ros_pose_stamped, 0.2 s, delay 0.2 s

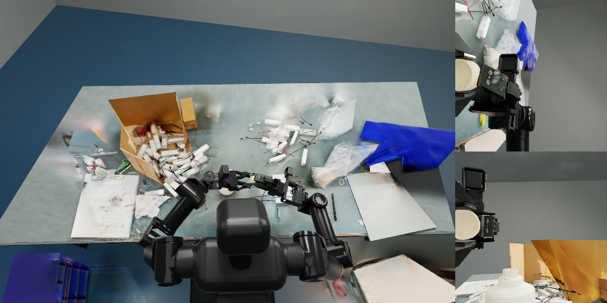R 376 -104 254, 32 94 16, -1 17 -99, 34. L 378 -83 256, 10 -98 -18, -100 -10 -1, 34. Camera -95 48 1373, 49 -2 -87, -2 -100 1
right_pose: {position: {x: 0.3756, y: -0.1038, z: 0.2538}, orientation: {x: -0.636, y: 0.127, z: -0.099, w: 0.755}}
right_gripper: {position: 0.0338}
left_pose: {position: {x: 0.3775, y: -0.0834, z: 0.2561}, orientation: {x: 0.567, y: -0.516, z: 0.477, w: 0.429}}
left_gripper: {position: 0.0341}

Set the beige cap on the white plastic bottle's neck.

right_pose: {position: {x: 0.3756, y: -0.1039, z: 0.2539}, orientation: {x: -0.636, y: 0.127, z: -0.099, w: 0.755}}
right_gripper: {position: 0.0517}
left_pose: {position: {x: 0.3772, y: -0.0834, z: 0.2563}, orientation: {x: 0.567, y: -0.516, z: 0.477, w: 0.429}}
left_gripper: {position: 0.0000}
